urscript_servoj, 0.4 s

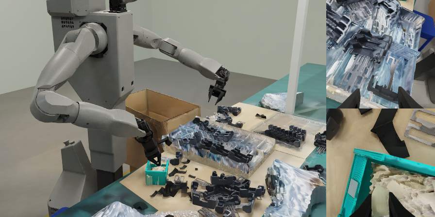R joints -13 -67 54 115 -73 -41 -20, 404 -255 59, 31 24 -92, 48 -87 -6, 18. L joints 41 64 -60 -80 42 8 77, 537 310 203, -14 -81 -56, -96 -4 29, 41. Camera 957 -1721 909, -32 88 -34, 94 34 0
servoj([-0.2222, -1.1773, 0.9438, 2.0069, -1.2787, -0.7119, -0.3437]) # right
rq_move(204) # right
servoj([0.7237, 1.1106, -1.0405, -1.3980, 0.7258, 0.1364, 1.3364]) # left
rq_move(140) # left

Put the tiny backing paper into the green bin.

servoj([-0.2335, -1.1749, 0.9419, 1.9965, -1.2780, -0.7068, -0.3391]) # right
rq_move(162) # right
rq_move(137) # left
